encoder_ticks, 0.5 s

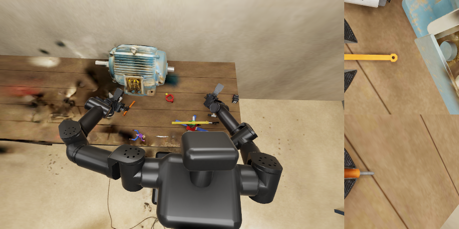R joints -38 -14 50 -51 -80 9 -53, 580 -222 19, 49 -31 -81, -53 -85 1, 12. L joints -45 74 -74 -81 58 29 -19, 417 485 72, 32 -16 -93, -48 -87 -1, 37. Camera 50 92 1179, 29 2 -96, 8 -100 0
1616,1890,2620,1469,1138,2154,1443,12,1536,2894,1201,1130,2706,2383,1827,37

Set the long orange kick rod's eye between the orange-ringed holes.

1618,1889,2621,1469,1138,2156,1444,0,1553,2855,1199,1180,2703,2343,1837,35
